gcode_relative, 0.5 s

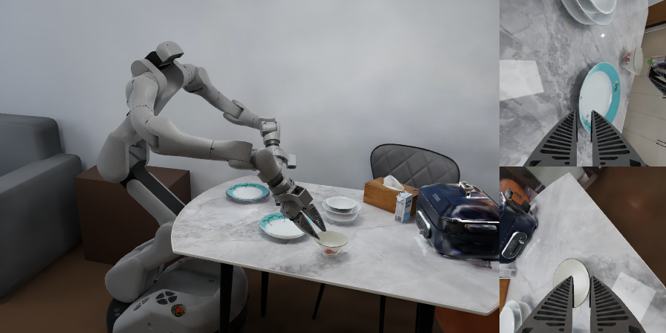R 726 -283 111, 55 27 -79, -38 -76 -52, 29. L 499 -4 72, 31 -62 -72, 32 -64 70, 25. Camera 992 -1659 851, -33 88 -34, 94 35 0

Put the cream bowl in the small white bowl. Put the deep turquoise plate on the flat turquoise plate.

T1 G91 G1 X1.0 Y0.3 Z0.6 A0.4 B-0.1 C-0.1 S30.1
T2 G91 G1 X2.6 Y-1.2 Z-0.4 A-0.1 B0.3 C0.1 S26.5
